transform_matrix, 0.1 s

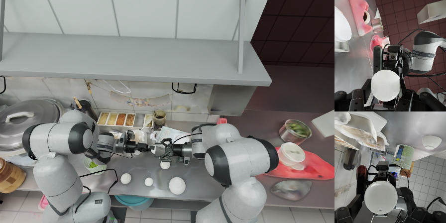R 362 22 201, 5 98 -18, -97 0 -25, 76. L 371 38 198, -3 -100 -3, -24 -2 97, 50. Camera -130 -54 1144, 65 1 -76, 4 -100 2
right matrix: 0.248 -0.968 0.046 0.362 -0.183 0.000 0.983 0.022 -0.951 -0.252 -0.177 0.201; gripper: 0.076
left matrix: 0.970 -0.240 -0.027 0.371 -0.033 -0.019 -0.999 0.038 0.240 0.971 -0.026 0.198; gripper: 0.050

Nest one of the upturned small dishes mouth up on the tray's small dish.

right matrix: 0.250 -0.966 0.073 0.369 -0.204 0.021 0.979 0.025 -0.947 -0.259 -0.192 0.196
left matrix: 0.971 -0.239 -0.027 0.370 -0.033 -0.019 -0.999 0.038 0.239 0.971 -0.026 0.198; gripper: 0.010
